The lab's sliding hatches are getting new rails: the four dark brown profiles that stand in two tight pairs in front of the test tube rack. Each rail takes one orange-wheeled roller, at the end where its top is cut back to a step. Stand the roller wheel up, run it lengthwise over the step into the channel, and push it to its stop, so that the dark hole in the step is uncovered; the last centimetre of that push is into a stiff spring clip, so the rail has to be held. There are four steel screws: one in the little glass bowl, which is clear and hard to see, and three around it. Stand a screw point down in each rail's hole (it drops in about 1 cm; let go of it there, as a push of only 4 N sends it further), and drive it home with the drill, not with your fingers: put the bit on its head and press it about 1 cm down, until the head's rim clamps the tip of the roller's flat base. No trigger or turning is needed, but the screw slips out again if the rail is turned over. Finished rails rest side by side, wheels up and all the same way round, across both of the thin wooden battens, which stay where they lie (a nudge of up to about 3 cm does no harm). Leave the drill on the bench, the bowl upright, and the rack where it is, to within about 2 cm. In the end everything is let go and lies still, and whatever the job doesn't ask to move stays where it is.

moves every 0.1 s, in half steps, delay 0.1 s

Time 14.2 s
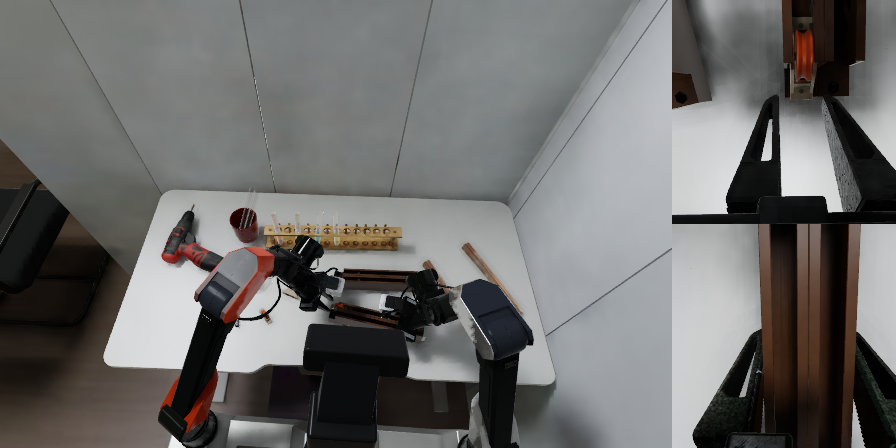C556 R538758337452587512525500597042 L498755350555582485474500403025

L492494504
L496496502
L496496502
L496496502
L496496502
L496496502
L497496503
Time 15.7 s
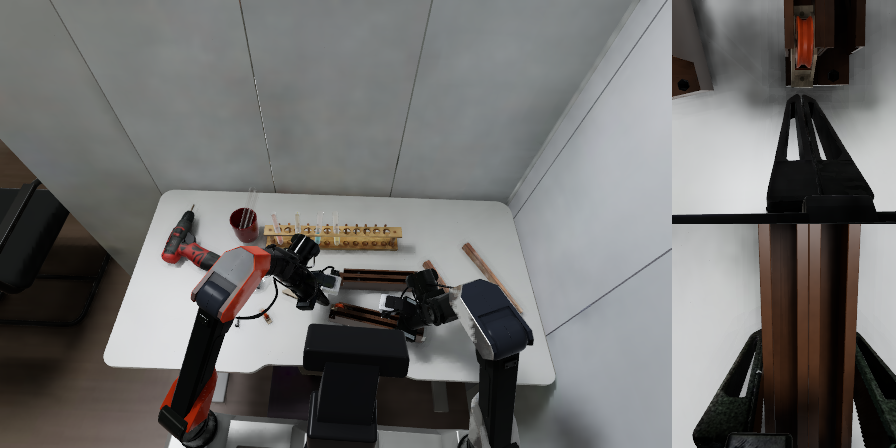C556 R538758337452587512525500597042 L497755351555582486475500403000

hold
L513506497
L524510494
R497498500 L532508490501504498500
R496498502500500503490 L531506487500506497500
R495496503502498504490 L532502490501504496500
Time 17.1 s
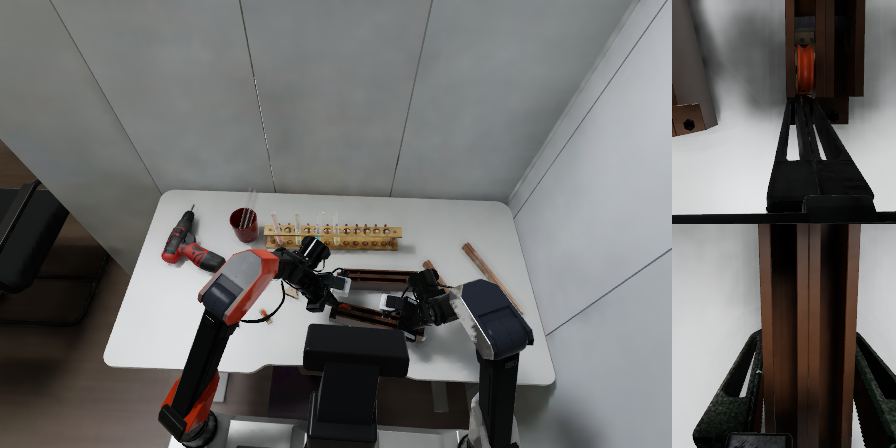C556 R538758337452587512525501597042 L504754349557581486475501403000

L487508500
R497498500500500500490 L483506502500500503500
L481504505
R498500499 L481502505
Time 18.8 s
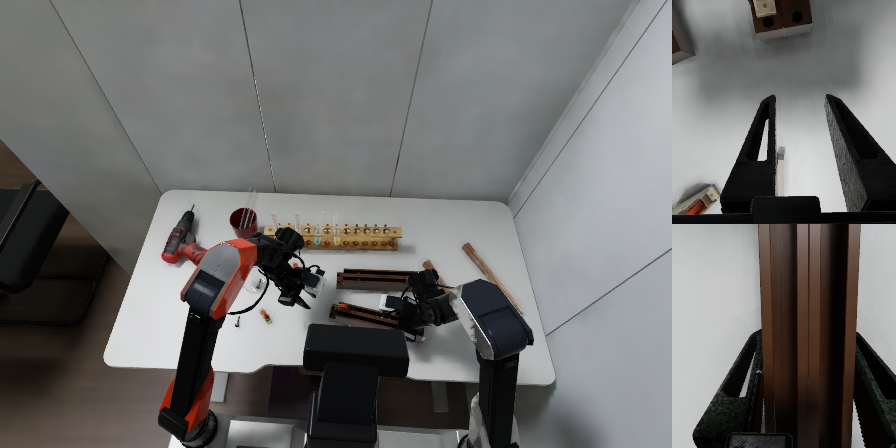C556 R538758337452587512525500597042 L485750350550584478459500409029

L433486502505528507500
L442490504503520505500
L442494504502518504500
L432494501502526507500
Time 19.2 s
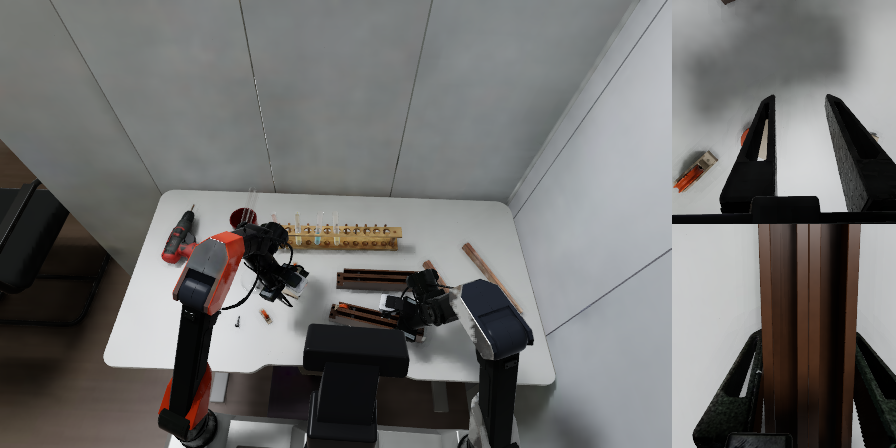C556 R538758337452587512525500597042 L474747350544585472443502418029

L441496503502520507500
L445502504502518504500
L446506499502520504500
L448506501501516506500
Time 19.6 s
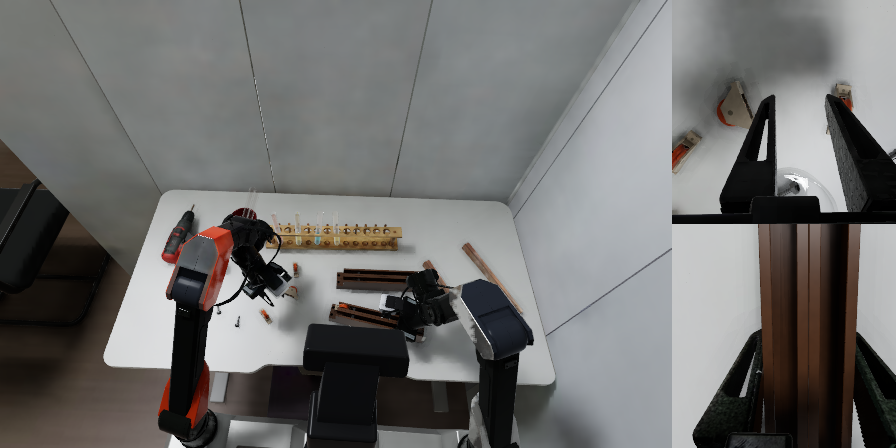C556 R538758337452587512525500597042 L462746350536587467430502429029

L460506501501512506500
L473512501502508504500
L479518501500508503500
L482520500500506503500
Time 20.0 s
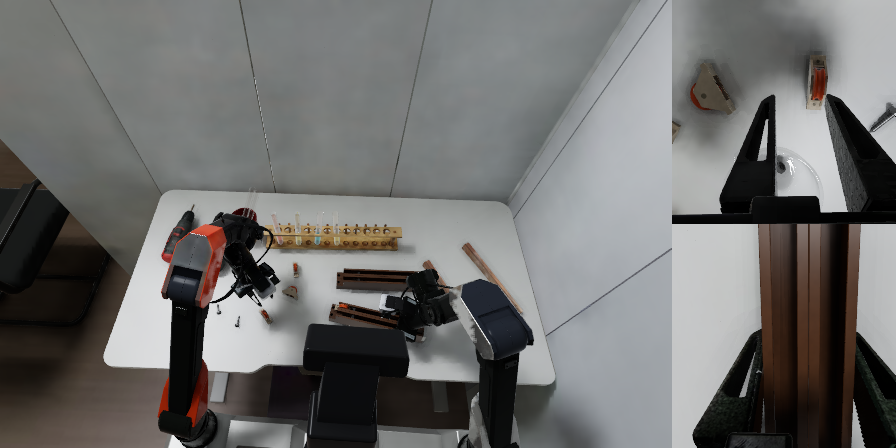C556 R538758337452587512525500597042 L455746350531588466424502436029

L484520500499504504500
L487518500500506503500
L489518501
L487518500499504502500
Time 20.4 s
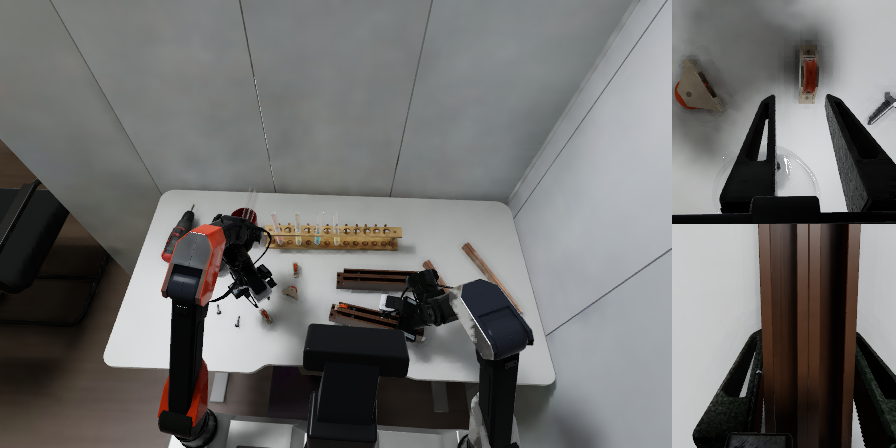C556 R538758337452587512525500597042 L453749350529589465421502439029

L487516500
L493512499
L496508499
L497504500
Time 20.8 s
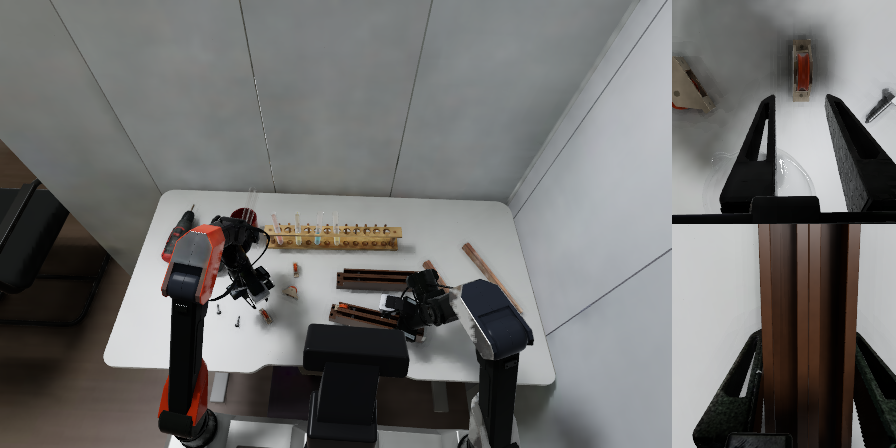C556 R538758337452587512525500597042 L451751350528589464420501440029

L497504500
L497504500
L497504500
L497504503
L497504503
L499504502
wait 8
L501516496500502500500
L501528493
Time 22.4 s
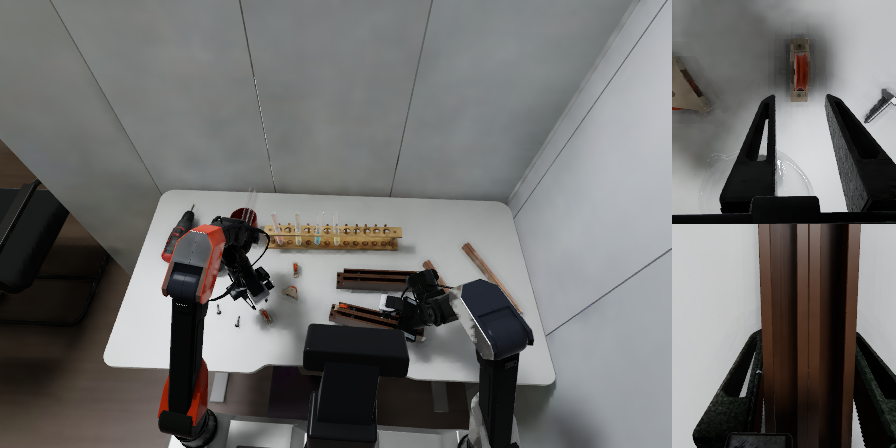C556 R538758337452587512525500597042 L451752350528589464420501440029

L499528489
L501524493
L501520496
L501520496
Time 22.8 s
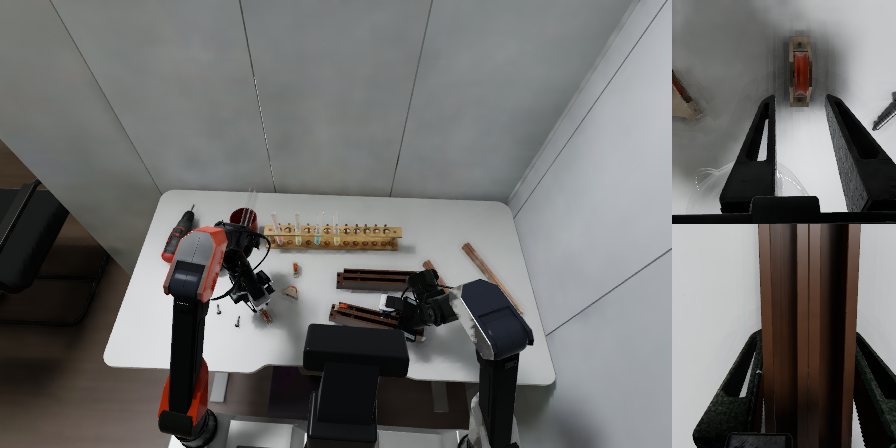C556 R538758337452587512525500597042 L451757349528589464420501440029

L501518496
L501514496
L503514497
L503514497
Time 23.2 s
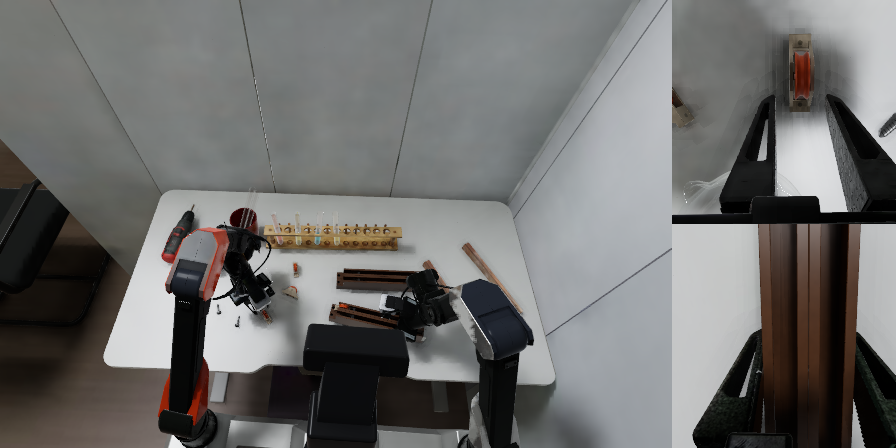C556 R538758337452587512525500597042 L451760349528589464420501440029

L501512496
L501506496
hold
hold
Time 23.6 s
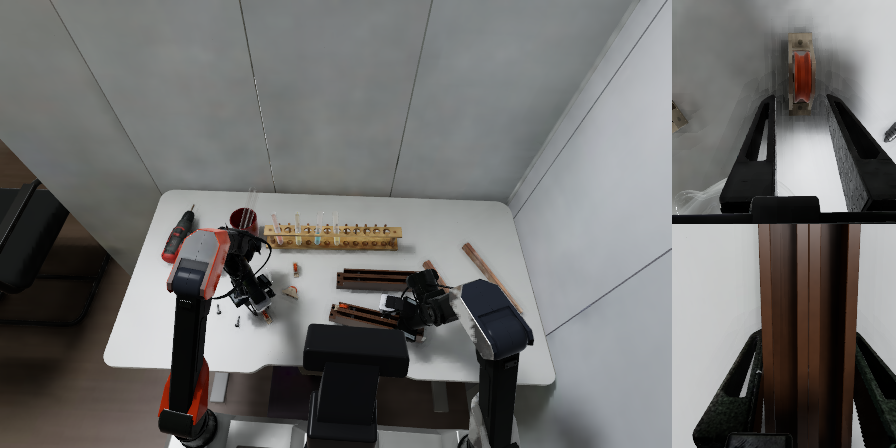C556 R538758337452587512525500597042 L451761349528589464420501440029

hold
L501500498500500500470
L501500498500500500470
L501500498500500500484
L501500498500500500488
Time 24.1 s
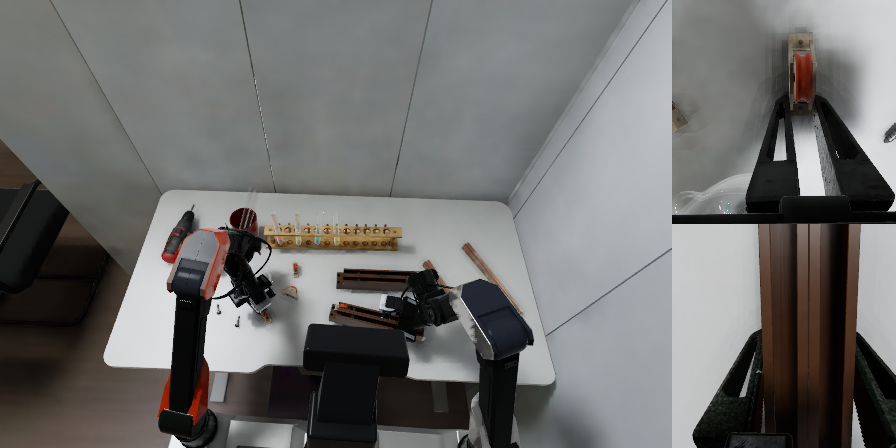C556 R538758337452587512525500597042 L451762349528589464420501440013

L501500498500500500488
L501500498500502500488
L506470499500498500490
L508442499500494500490
L537442502503480500490
L563454506506468499490
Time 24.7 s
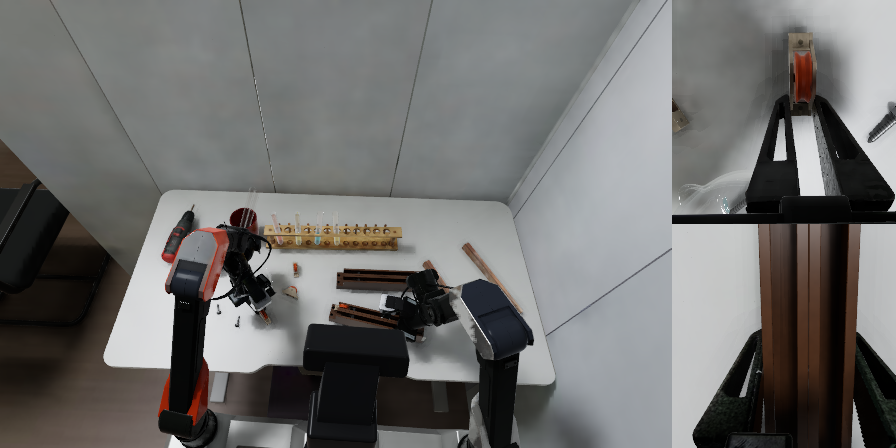C556 R538758337452587512525500597042 L452757348528589463423498436013

L553472502504482498490
L554482498503482497490
L568488499501468498490
L555490496503480497490
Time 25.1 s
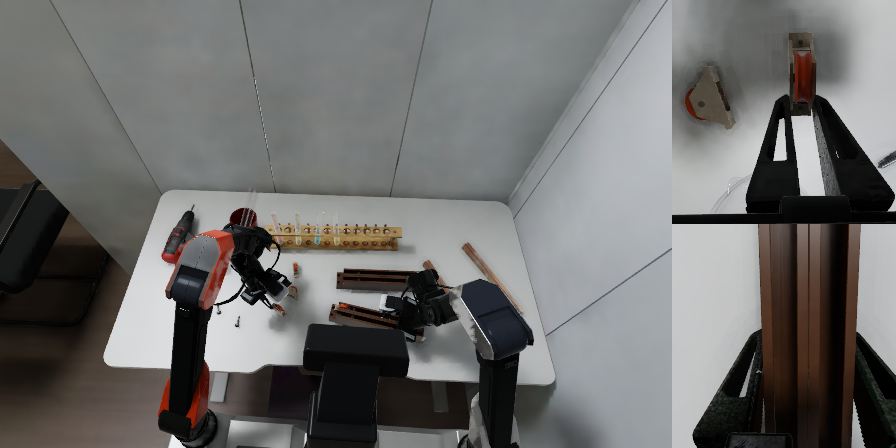C556 R538758337452587512525500597042 L462753349534589471438498421013

L558492493503482497490
L566498495501470498490
L555496494503482497490
L552496491503484497490
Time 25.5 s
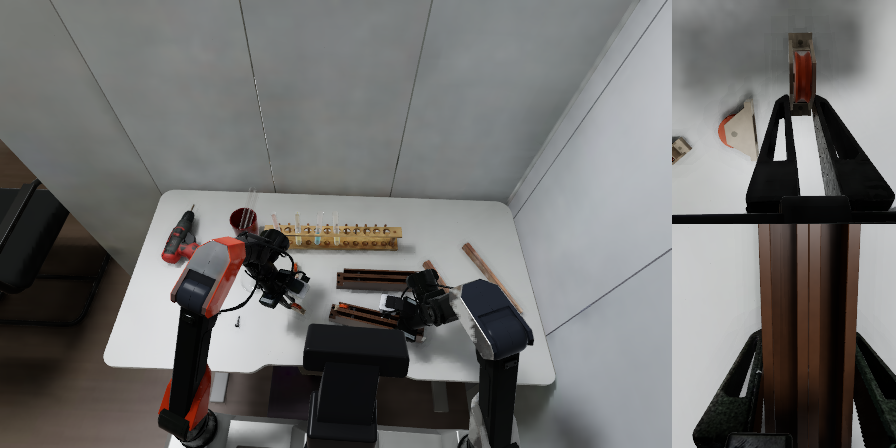C556 R538758337452587512525500597042 L474753349539590479454499411013

L554500495500476497490
L553500492503482497490
L533500491501490498490
L525500492501494498490
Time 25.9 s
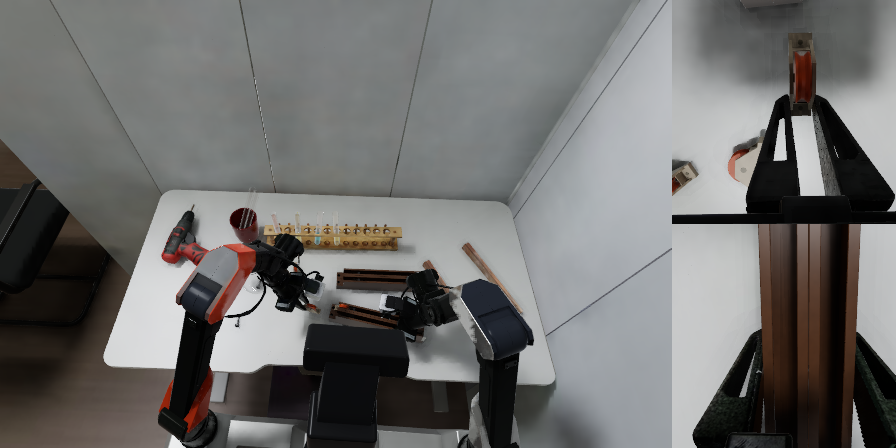C556 R538758337452587512525500597042 L483753348543589485468500405013

L525502495
L525502492500496500490
L521502494
L518502494500498500490
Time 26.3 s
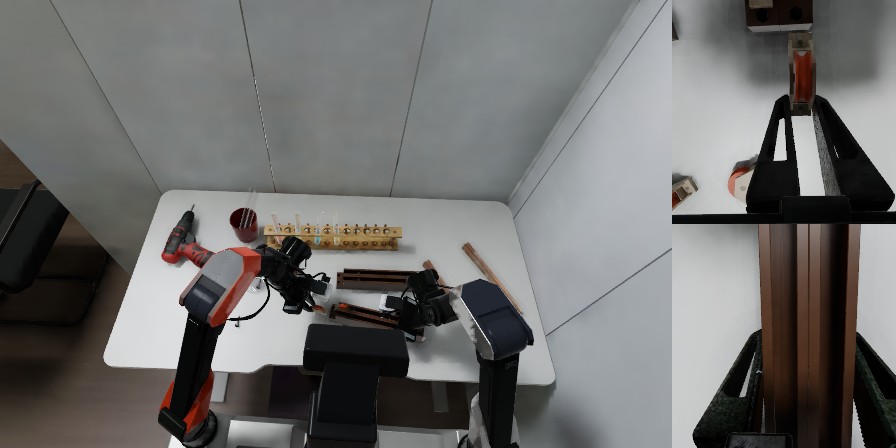C556 R538758337452587512525500597042 L487754348544589487472500404013

L517504496500496500490
L518504497
L518506494500498500490
L512504495
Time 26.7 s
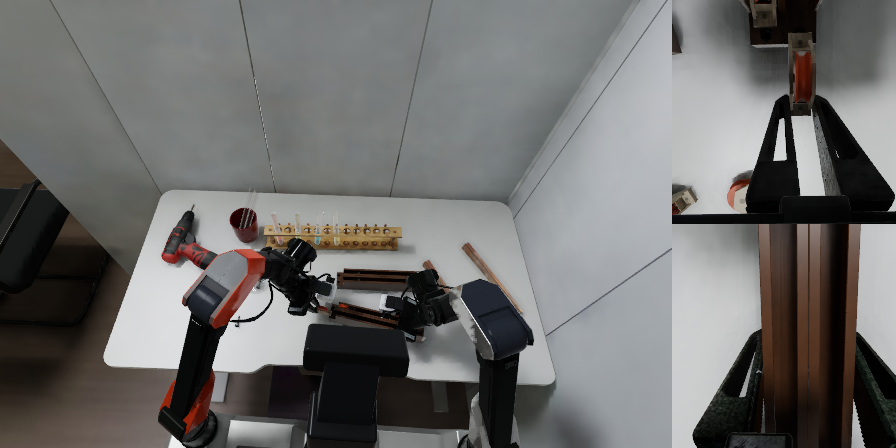C556 R538758337452587512525500597042 L490754347544589489474500403013

L505502497
hold
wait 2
L504502498
L505504497501498498490
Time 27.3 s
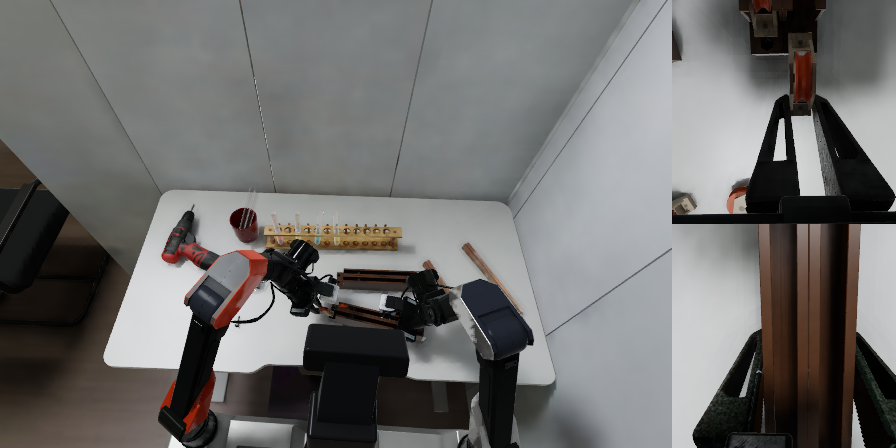C556 R538758337452587512525500597042 L491755347544589489475500403013

L508504496
L507502495
L512500495
L517500496
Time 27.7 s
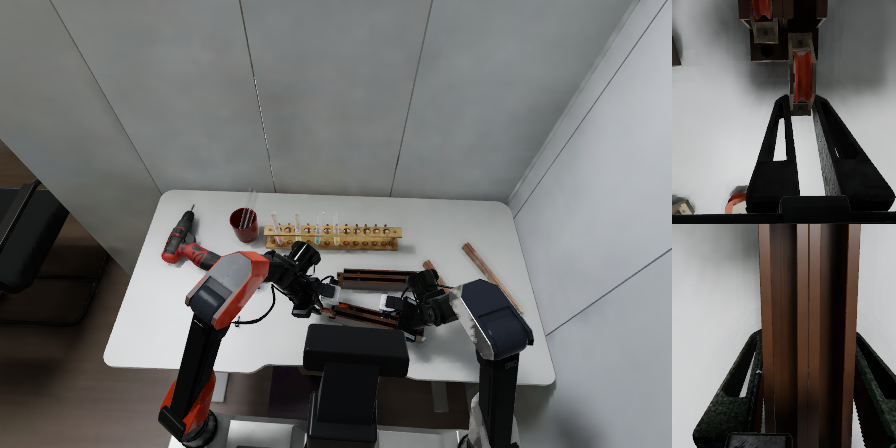C556 R538758337452587512525500597042 L492755346545589490476501403013

L521500494
L522502492
L521502494
L518502494
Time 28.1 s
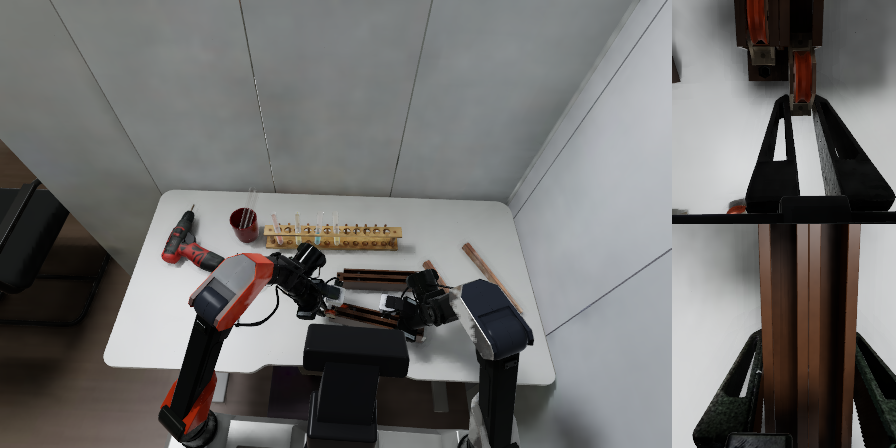C556 R538758337452587512525500597042 L495755345545589489476501403013

L515502494
L517500496
L517500496
L511500496
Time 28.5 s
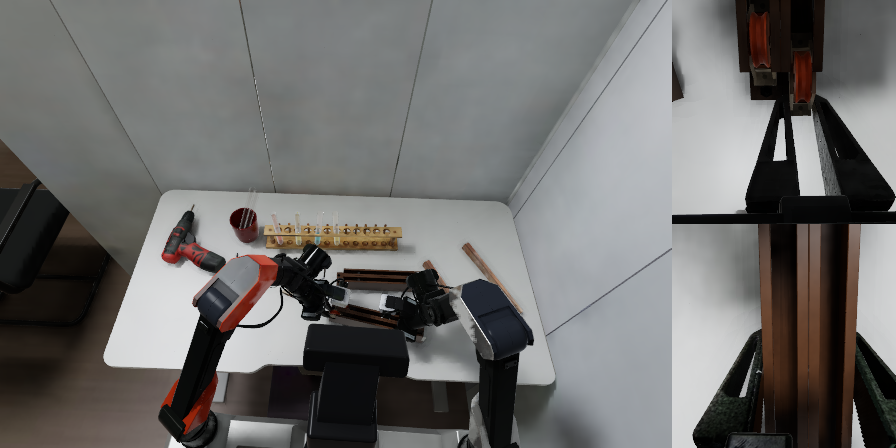C556 R538758337452587512525500597042 L498755344545589490476501403013

L504502498
L501500498
hold
L500500500500500500514
L501500498500500500514
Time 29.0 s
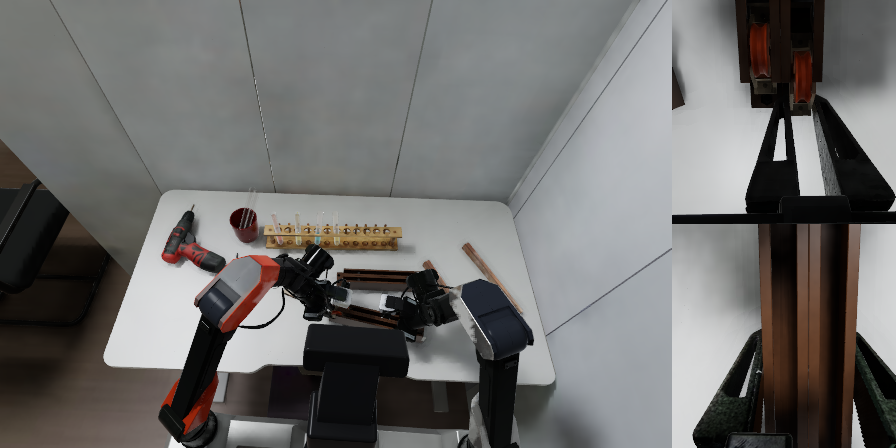C556 R538758337452587512525500597042 L499755344545589490475501403014

L501500498500500500511
hold
hold
hold
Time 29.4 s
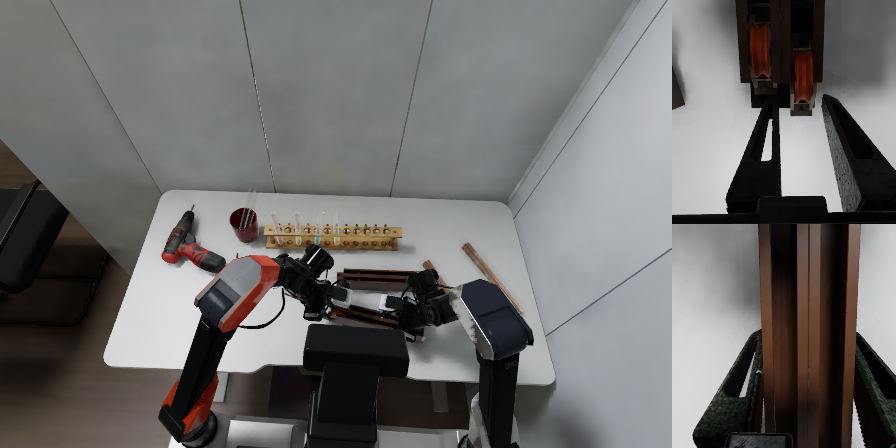C556 R538758337452587512525500597042 L499755344545589490475501403025

hold
L493498502498500493500
L486496504496500489500
L479496506496500489500
L481494510498498490500
L482492509498498490500
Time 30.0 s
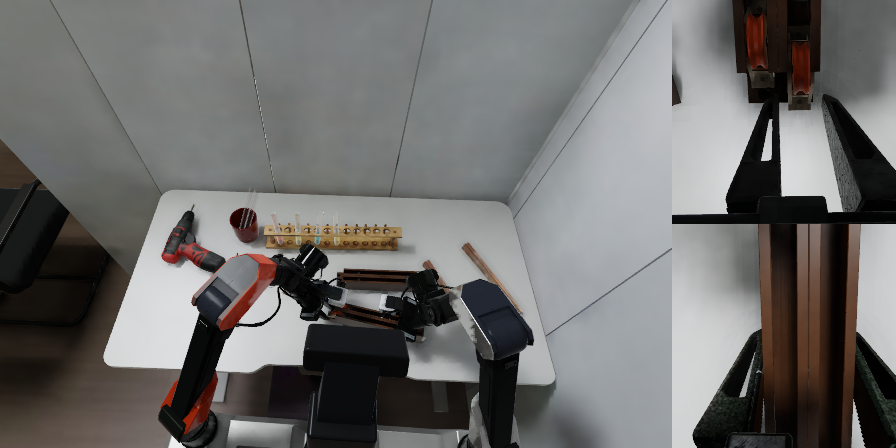C556 R538758337452587512525500597042 L498756344550586487475500403025

L482492509496498489500
L484492507498498490500
L489494507
L495494503
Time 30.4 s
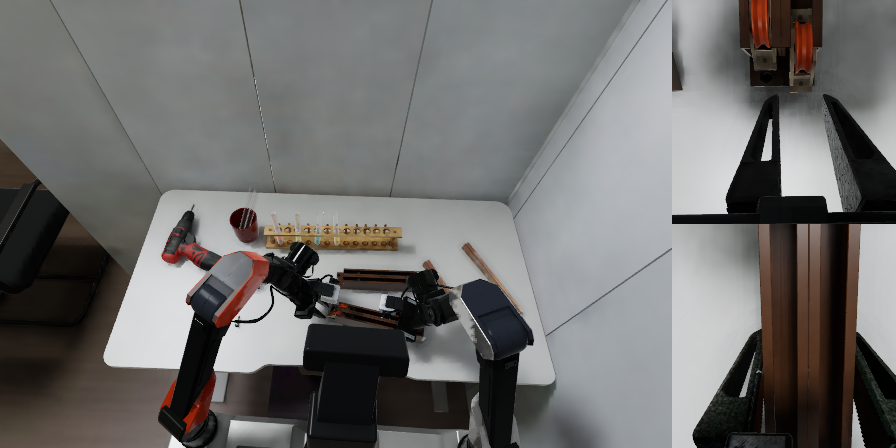C556 R538758337452587512525500597042 L495755345555583486476500403025

L497494503
L497496503
L497496503
hold
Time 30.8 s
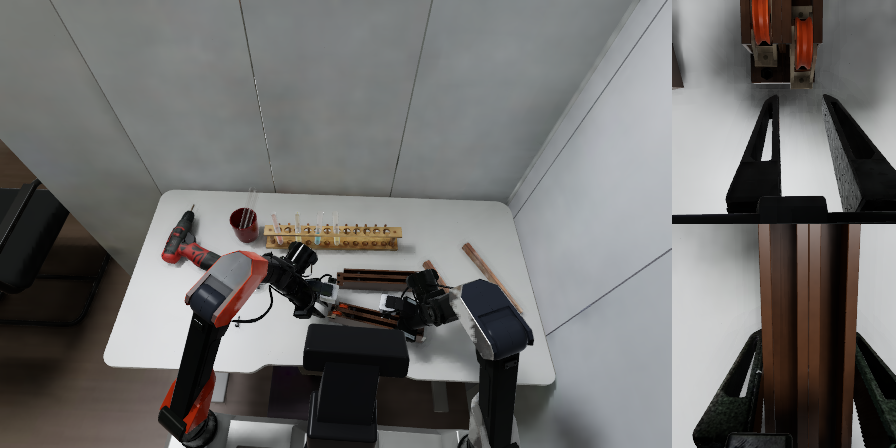C556 R538758337452587512525500597042 L495755345555582486476500403025

hold
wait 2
L500498500500500500474
L500500500500500500474
L500500500500500500487
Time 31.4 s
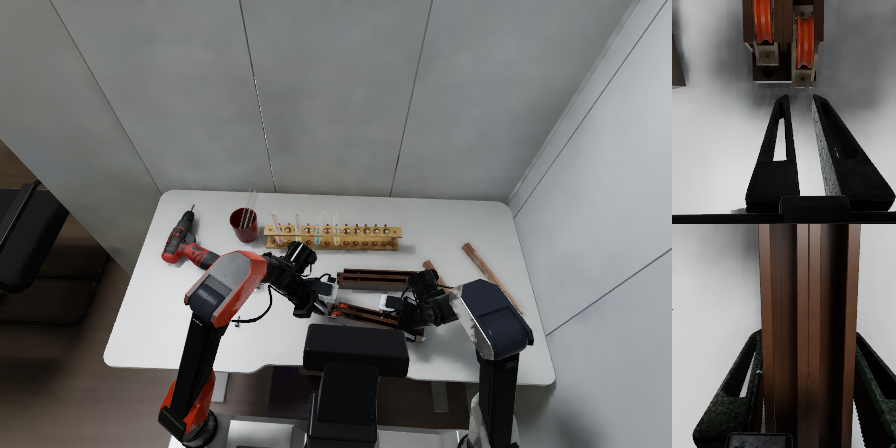C556 R538758337452587512525500597042 L495755346555582486476500403006

hold
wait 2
L514506496
L529510493
R499498502 L535508490498502499500
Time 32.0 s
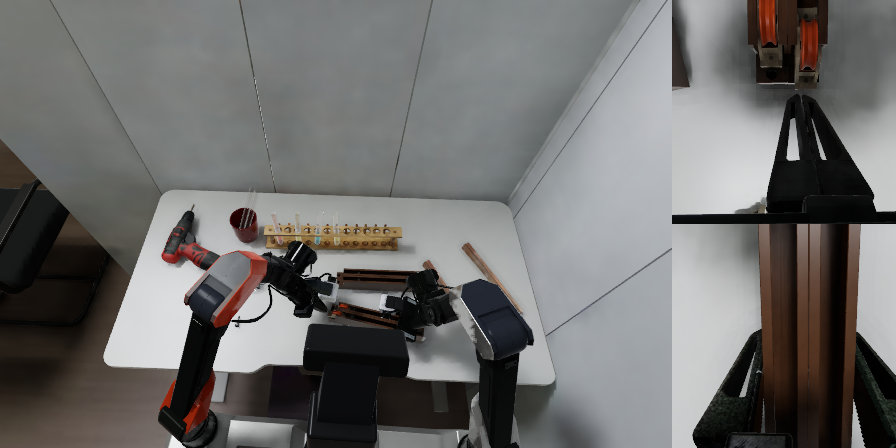C556 R538758337452587512525500597042 L496754346556582487476501403000

R497498503502498501490 L533506486500504497500
R495496503 L532502490501504496500
R491494505502498504490 L531500487498506496500
R488492508503498505490 L534498484499506494500
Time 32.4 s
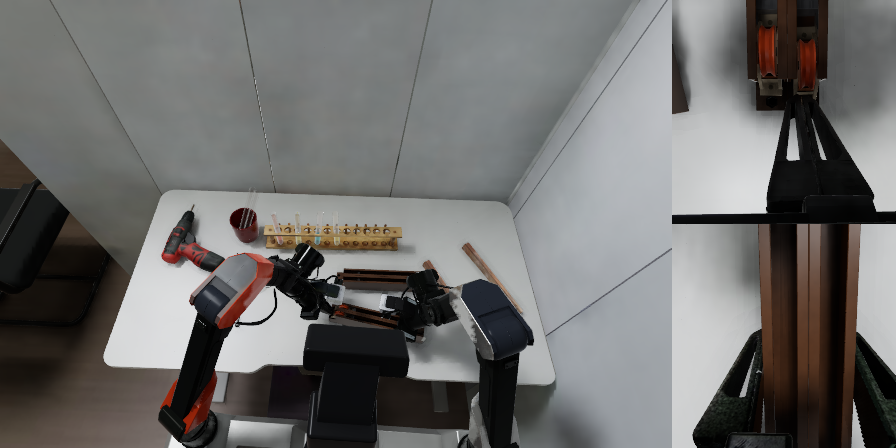C556 R538758337452587512525500597042 L500755345557581487476501403000

R484490510505498507490 L532500483498506496500
R484490510505496507490 L524502486498506496500
R485490508505496507490 L523502485498506496500
R492494506503498503490 L508506491500504500500
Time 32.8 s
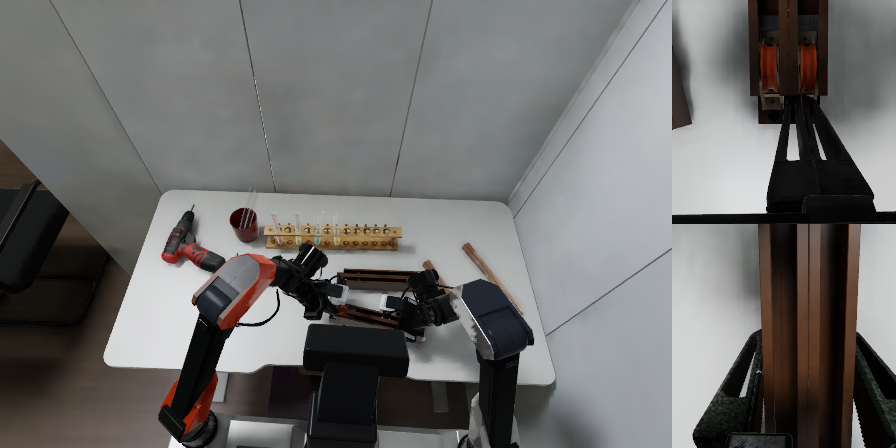C556 R538758337452587512525501597042 L502754344558581486475501403000

R497498503502500501490 L497508495499500504500
R499500502 L493510496
R499500502500500500490 L487506500
L483504502
L482504503499498504500
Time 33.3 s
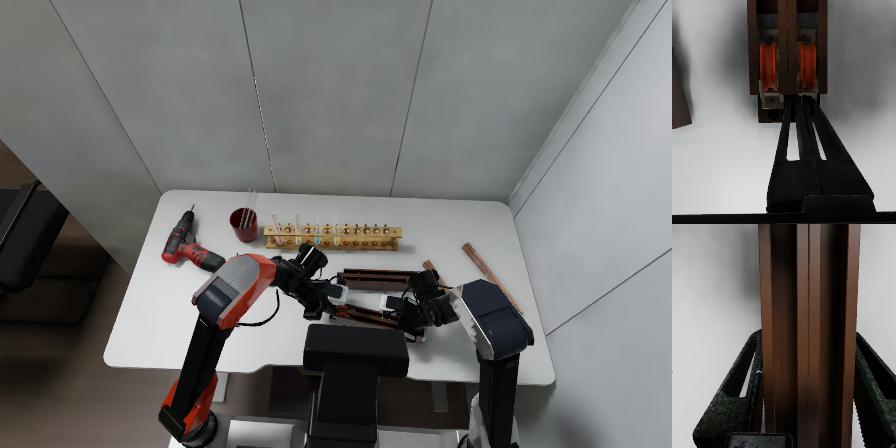C556 R538758337452587512525501597042 L501755344557581486475501403000

L482502503
L483500504
L482498506
R502500501 L485500503
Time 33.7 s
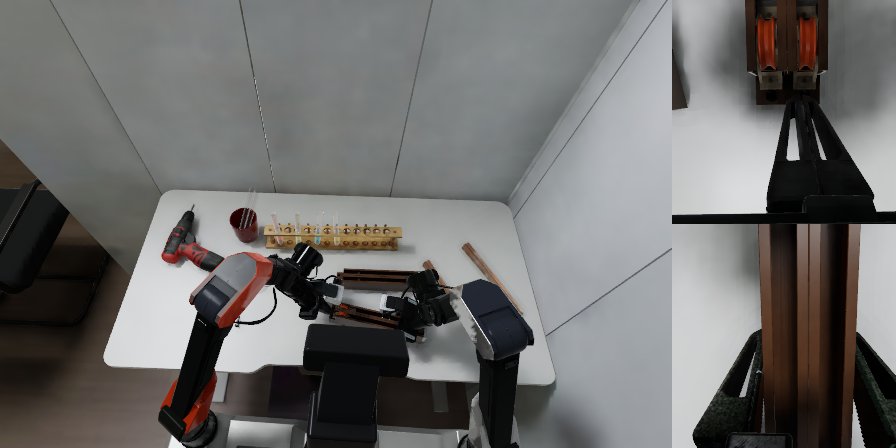C556 R538758337452587512525501597042 L498755345556581486475501403000

L492500501
hold
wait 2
R502500501500500500524 L481486505499496502530
R500500500500500500524 L464474512500490500530
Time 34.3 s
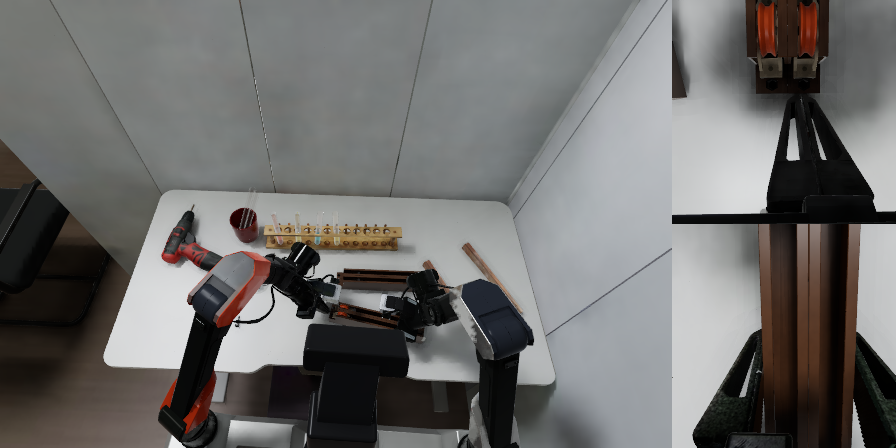C556 R538758337452587512525501597043 L496755345556582486476500403004

R500488500500500500520 L465472520503476500521
R503480497 L474478522501464498505
R504472498 L482484522503462500500
R504472498 L482488522503462500500
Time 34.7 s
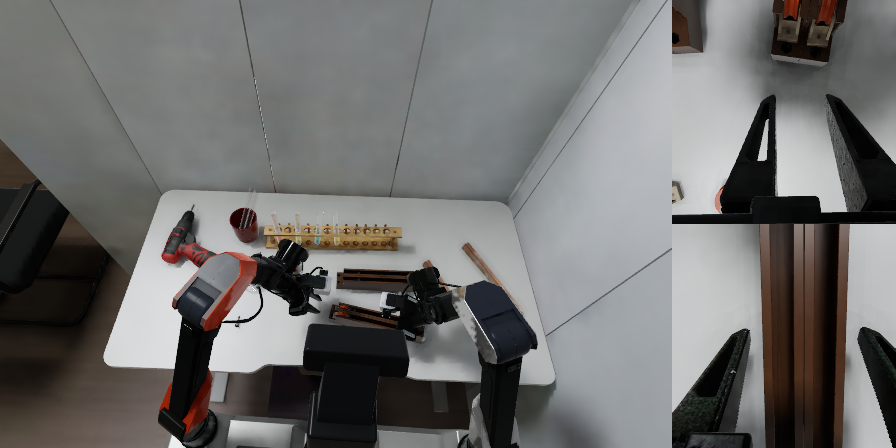C556 R537755337451586512525500597064 L491751349557582496494499400029

R504472498 L484488523503462500500
R504472498 L482488524502462501500
R504472498 L485488524503464500500
R504472498 L485490524503462500500
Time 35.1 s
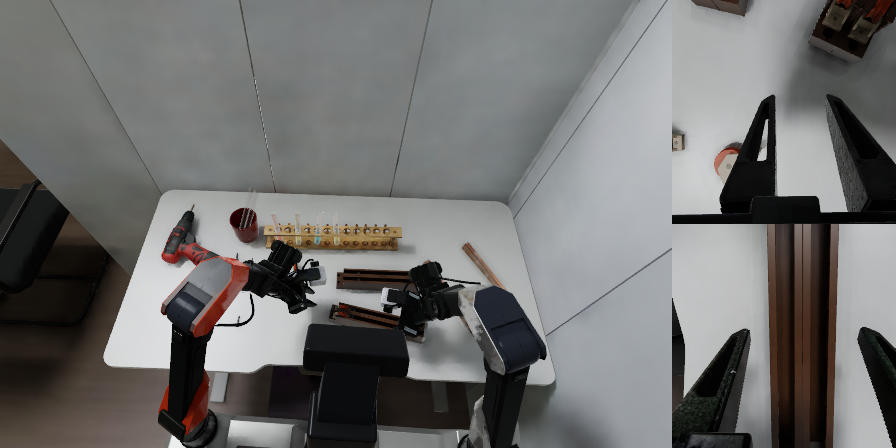C556 R537748337451586512525500597064 L488749353556582512522499402029

R507474516498498496500 L485490524501462498500
R512476533498494496500 L486490523501464498500
R513480544500494497500 L487492525502462501500
R514484543498494496500 L487492525502462501500
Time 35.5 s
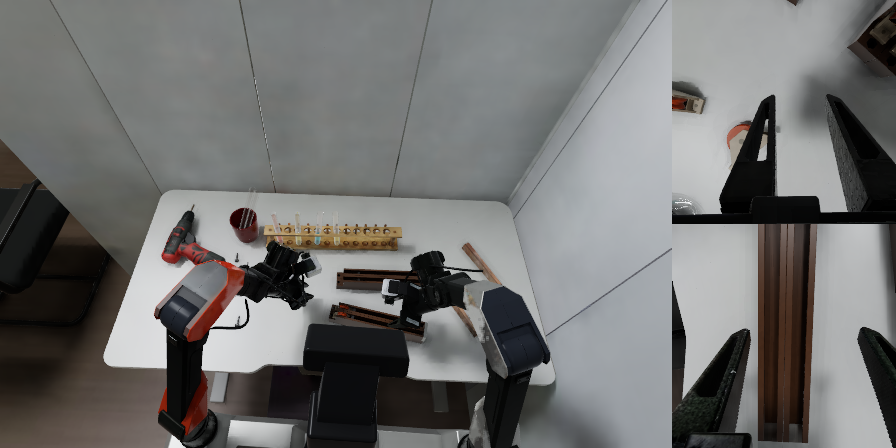C556 R538742341451586511521500598064 L484748359550582527548499412029

R513490544497494497500 L491492524503464500500
R514496548497494497500 L492494522501464498500
R516500550497494497500 L493496520500464500500
R516500550497494497500 L492496522502464501500
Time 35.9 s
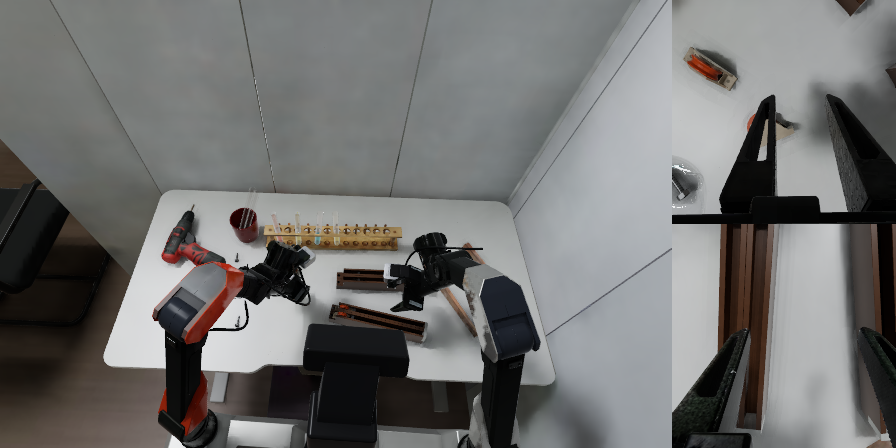C556 R539739350451587508515499599064 L480747364540582540571500430029

R516504550498496499500 L494496523502466501500
R515510551498496499500 L495496525501466498500
R514514548497494497500 L495498525501464498500
R514514548496494499500 L492504522499464502500
